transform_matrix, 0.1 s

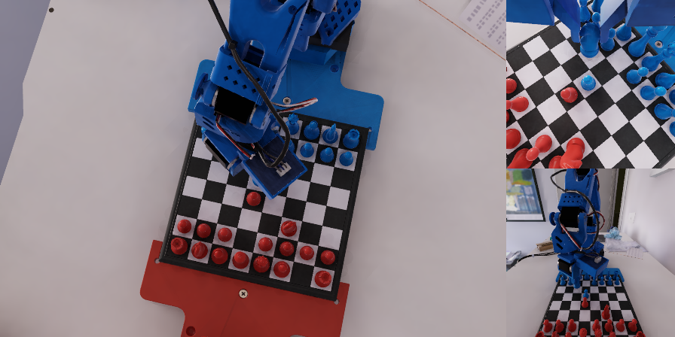R 162 -42 44, 2 0 -100, -77 64 -1, 12. Camera 329 11 701, -23 -5 -97, -20 98 0
matrix: -0.639 -0.769 0.016 0.162 -0.769 0.640 -0.001 -0.042 -0.009 -0.013 -1.000 0.044; gripper: 0.012

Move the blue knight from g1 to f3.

matrix: -0.641 -0.767 0.009 0.160 -0.768 0.641 0.001 -0.041 -0.006 -0.006 -1.000 0.036; gripper: 0.008
